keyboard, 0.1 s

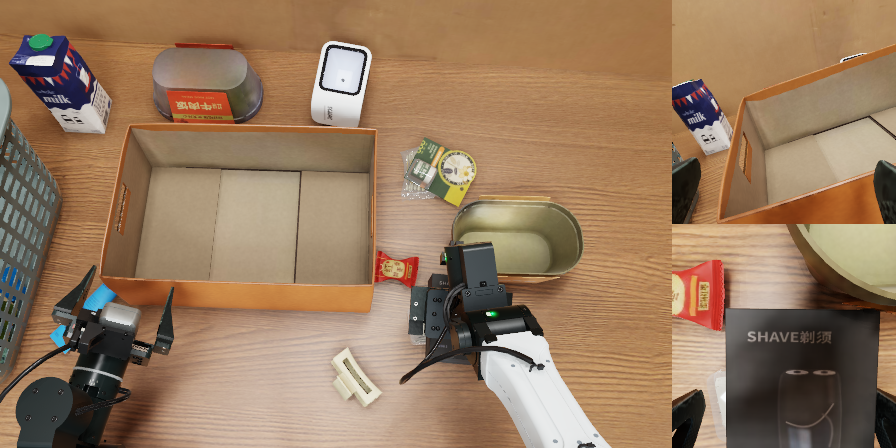R 176 862 196, 2 94 33, 100 1 -7, 94. L -261 734 195, 19 10 98, 94 28 -21, 94. Camera 923, 0 93 36, 100 0 0

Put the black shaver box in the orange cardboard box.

-
